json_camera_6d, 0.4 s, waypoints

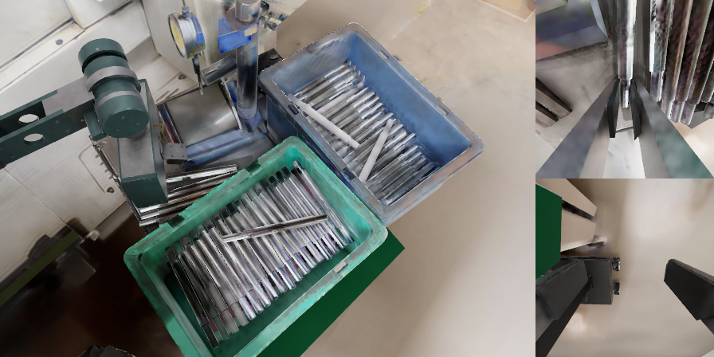R 355 244 436, -2 43 90, 90 40 -17, 80. L -174 1 728, -2 43 90, 20 89 -42, 11. Camera 668, 1 -43 -90
{"right": {"position": [0.355, 0.244, 0.436], "rotation": [0.432, -0.809, 0.399, 0.902, 0.397, -0.172], "gripper": 0.080}, "left": {"position": [-0.174, 0.001, 0.728], "rotation": [0.980, -0.172, 0.102, 0.200, 0.886, -0.419], "gripper": 0.011}}

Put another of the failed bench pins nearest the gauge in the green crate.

{"right": {"position": [0.356, 0.247, 0.436], "rotation": [0.433, -0.808, 0.400, 0.901, 0.397, -0.174], "gripper": 0.080}, "left": {"position": [-0.174, -0.003, 0.722], "rotation": [0.978, -0.179, 0.108, 0.208, 0.888, -0.409], "gripper": 0.000}}
